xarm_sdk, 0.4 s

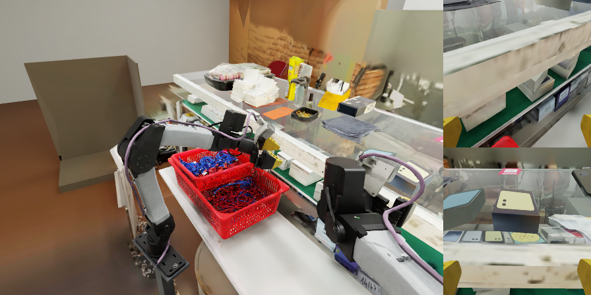R 328 -163 220, 96 -26 -12, -26 -97 2, 92. L 399 154 152, 59 -77 -26, -79 -61 1, 94. Camera -244 -212 579, 62 61 -49, 70 -72 0
right.set_servo_cartesian([327.9, -162.9, 219.7, 171.6, -83.3, -6.6])
right.set_gripper_position(831)
left.set_servo_cartesian([399.4, 154.1, 151.8, 176.7, -75.2, -49.3])
left.set_gripper_position(842)

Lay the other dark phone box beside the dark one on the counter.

finish()
